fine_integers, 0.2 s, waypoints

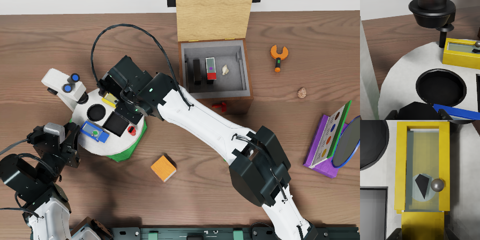R 348 184 145, 24 46 -86, 87 -49 -2, 25. L 277 318 164, 93 -27 -26, -28 -96 0, 25. Camera 19 23 914, 35 2 -94, 0 -100 -2
34784,18366,14531,-24045,-13982,-6552,2452,27696,31787,16430,23433,-3300,18004,2463

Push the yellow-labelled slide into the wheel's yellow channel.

35285,18184,14786,-23987,-13867,-6833,3952,27751,31867,16960,23417,-3395,18172,3896
